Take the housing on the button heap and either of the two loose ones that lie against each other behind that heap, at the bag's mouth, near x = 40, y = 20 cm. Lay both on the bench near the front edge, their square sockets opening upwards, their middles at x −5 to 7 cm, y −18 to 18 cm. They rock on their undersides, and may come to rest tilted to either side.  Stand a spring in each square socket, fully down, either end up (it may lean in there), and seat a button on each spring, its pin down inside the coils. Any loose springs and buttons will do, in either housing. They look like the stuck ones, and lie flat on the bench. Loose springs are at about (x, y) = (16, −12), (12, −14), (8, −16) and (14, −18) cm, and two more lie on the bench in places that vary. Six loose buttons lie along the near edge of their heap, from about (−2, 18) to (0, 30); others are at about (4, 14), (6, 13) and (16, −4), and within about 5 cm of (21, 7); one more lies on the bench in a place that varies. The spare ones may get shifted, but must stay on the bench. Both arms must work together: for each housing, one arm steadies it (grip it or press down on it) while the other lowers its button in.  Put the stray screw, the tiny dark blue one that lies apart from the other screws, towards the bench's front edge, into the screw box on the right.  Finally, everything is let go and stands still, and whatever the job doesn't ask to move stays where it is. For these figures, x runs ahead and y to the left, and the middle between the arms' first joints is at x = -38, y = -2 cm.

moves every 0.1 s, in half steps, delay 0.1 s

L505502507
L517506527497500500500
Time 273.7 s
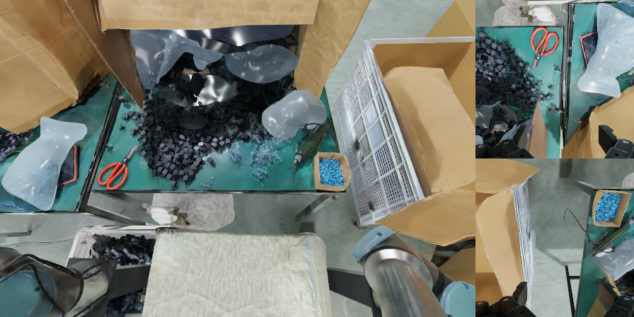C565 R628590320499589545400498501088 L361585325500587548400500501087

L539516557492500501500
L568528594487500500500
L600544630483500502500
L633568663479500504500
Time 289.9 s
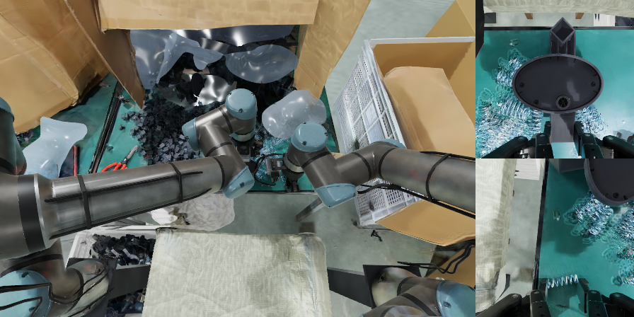C565 R538686314500600500491500600047 L499681340500600506400500502043

R498450499 L489416494498500496500
R482426509492500501500 L460392473495502481489
R469410519486500501500 L434378454492502465489
R452404528477500502500 L409382434489504453480
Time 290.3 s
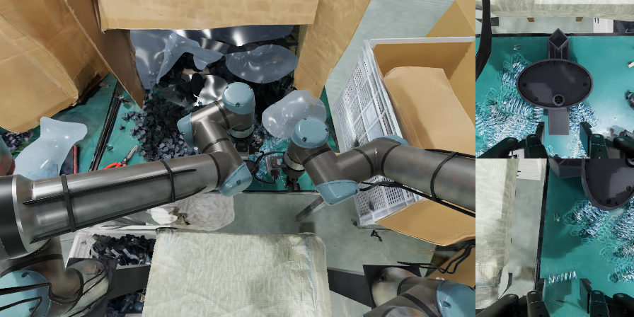C565 R537681315500600498491502600046 L497672338504600504400504502046

R440400536472500500500 L394388421487504446481
R450422529476454504500 L414416438481456456486
R464448519482408509500 L439444455474410469491
R478470511490364518500 L463468475475412483495
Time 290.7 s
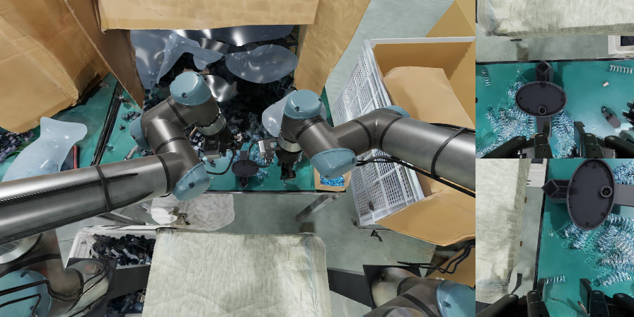C565 R531670319500599488482512598046 L486660330523597499403523493027

R489484504495334522500 L482484488481430492500
R493492502498366519500 L489492494488458496500
R497496500499404514500 L494496498494478498500
R497498500501442508500 L497498500497490500500
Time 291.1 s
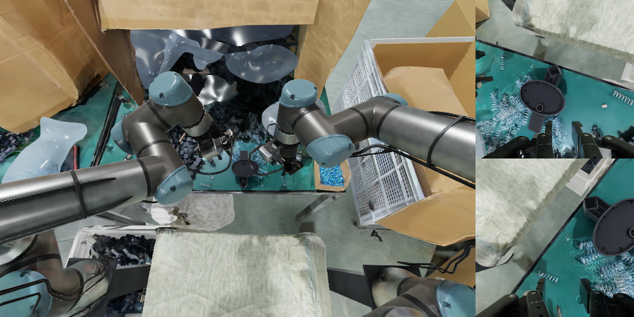C565 R530668319500599486430510571046 L484658329527596499410525465027

R498500499499470504500
R498500499500486503500
R498500499500494500500
hold
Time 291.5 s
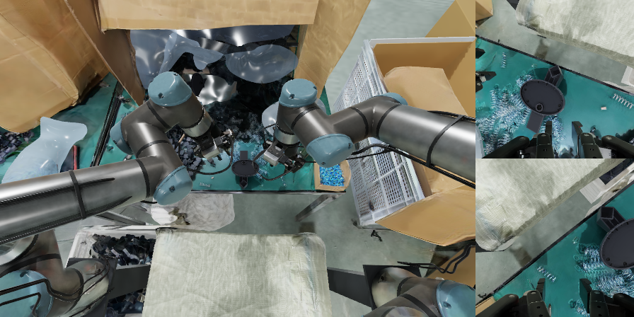C565 R530668319500599485421509561046 L484658328527596499410524463027

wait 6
L498504499500496497500
L496516499495488493500
L491534495489476488500
L484554492480462481500
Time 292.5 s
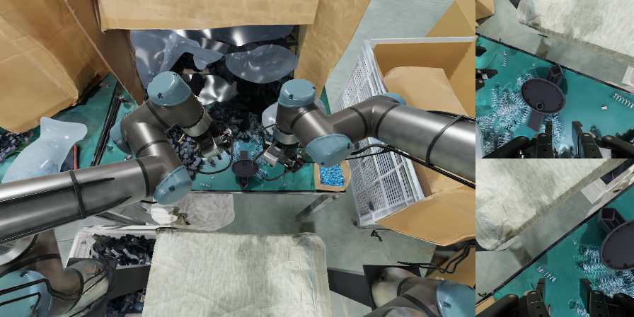C565 R530668319500599486421509561046 L483659329528596499412525460027

L474570484471448476500
L464582478463436470500
L453586469455428466500
L442582460449422464500
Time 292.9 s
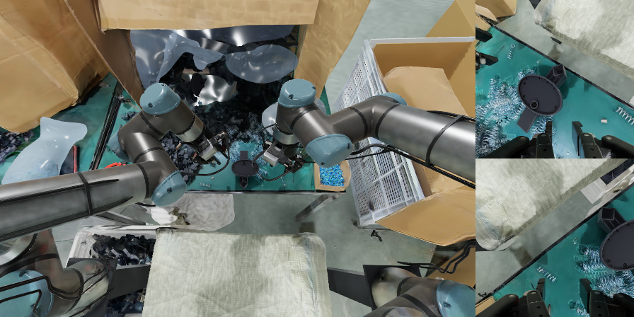C565 R530668319500599486421509561046 L480667327539592495426528438027

L432574450445422463500
L424560441442424463500
L421546436441428465500
L421532433444436467500
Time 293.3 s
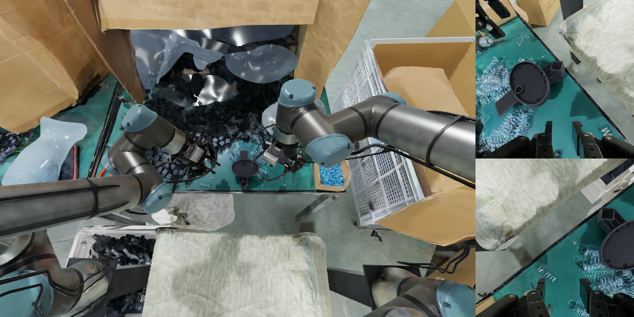C565 R530668319500599485421509561046 L472676322555583490455520413027

L426518435449444471500
L437510441455456476500
L453504454465468482500
L470500468478480490500
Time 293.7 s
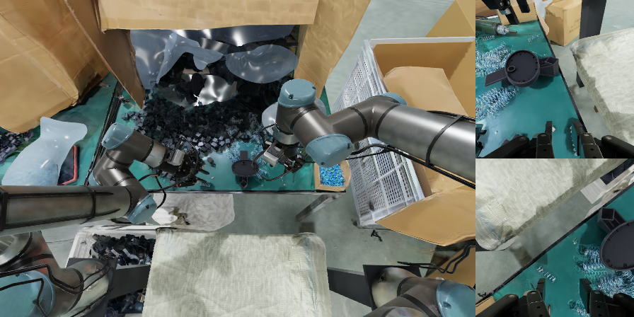C565 R530668319500599486421509561046 L464679314567573488477505403027

L481500479487488494500
L490500490493494497500
L495500493
L498500496
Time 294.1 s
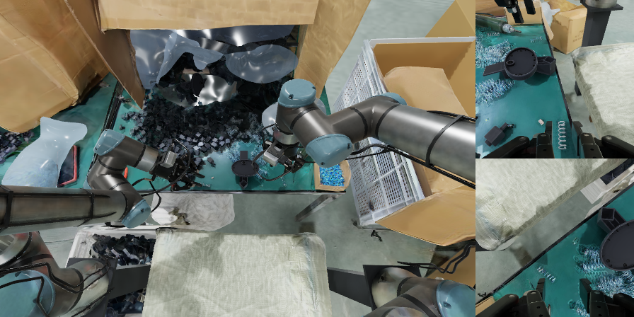C565 R530668319500599486421509561046 L462678312569571488482500402027

hold
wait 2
L500510500
L500520500500502500500
L500532500
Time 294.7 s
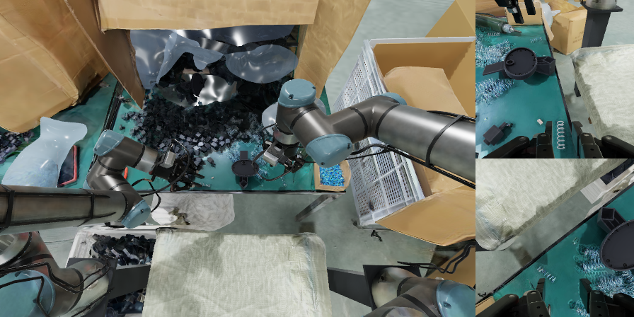C565 R530668319500599486421509561046 L462679312570571487482500402027

L502540501
L502538501
L502532501
L502524501
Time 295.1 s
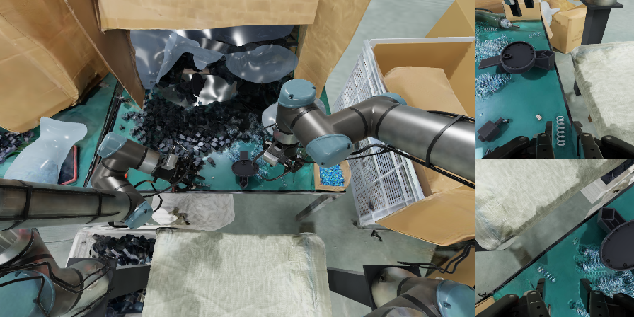C565 R530668319500599486421509561046 L462683312569571487482500402027

L502516501
L502508501
L502504501
hold
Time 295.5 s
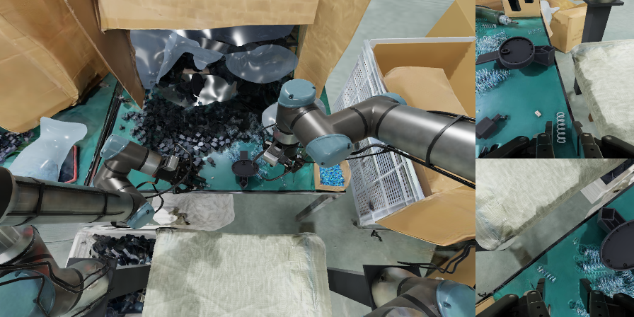C565 R530668319500599486421509561046 L462685312569571487482500402027

L502500501500500500472
L502500501500500500472
L502498501500500500472
hold
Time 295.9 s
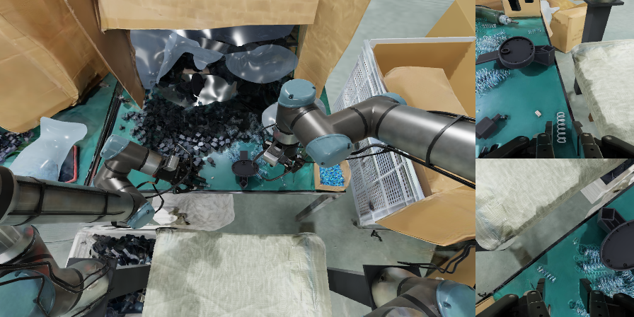C565 R530668319500599486421509561046 L462685312569571487482500402020

L500500500500500500480
L500500500500500500490
L506458499503500500490
L510416500503498500490
L544392500511490499490
